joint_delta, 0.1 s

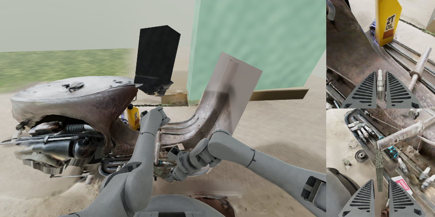R joints -20 -40 -53 -116 53 -72 -6, 437 -6 52, 26 37 -89, 82 -57 0, 40. L joints 20 -25 -6 -69 -24 40 61, 690 149 116, 51 31 -80, 61 -79 9, 25. Base. Camera 35 26 735, 84 0 -54, 0 -100 0

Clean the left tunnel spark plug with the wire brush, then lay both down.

R501500497503501503499502 L499499500502500497501499 B500500500
